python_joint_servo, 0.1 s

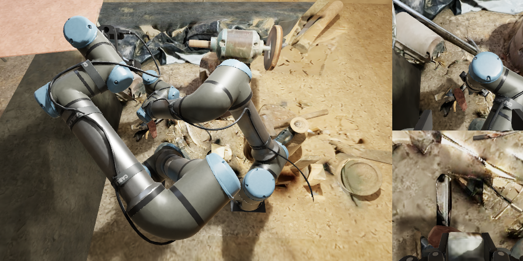R joints -33 -130 -92 -48 91 100, 476 245 150, -1 -1 -100, -69 -73 1, 40. L joints -47 -55 -110 -86 72 41, 379 296 597, 46 -3 -89, -3 -100 1, 88. Camera -197 4 1206, 47 1 -88, 3 -100 1
right.servo_j([-0.583, -2.271, -1.600, -0.831, 1.592, 1.743])
right.gripper.move(0.040)
left.servo_j([-0.818, -0.958, -1.913, -1.501, 1.257, 0.717])
left.gripper.move(0.088)

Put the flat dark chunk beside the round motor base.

right.servo_j([-0.591, -2.255, -1.619, -0.825, 1.592, 1.734])
right.gripper.move(0.000)
